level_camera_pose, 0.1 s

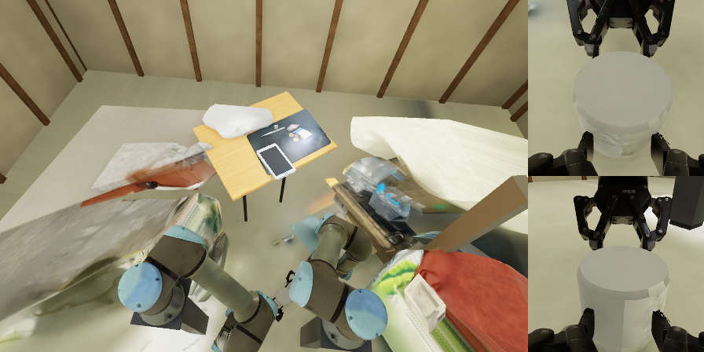R 192 1698 348, -63 46 -62, -70 -1 71, 55. L 120 1694 278, 48 74 48, 70 1 -71, 55. Camera 1760, 2 83 56, 100 -3 0
R548924337437546438430499571055 L530923319548574548570501429055

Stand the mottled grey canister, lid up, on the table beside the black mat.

R547923336436545437430500571055 L531922320548573548570500429055
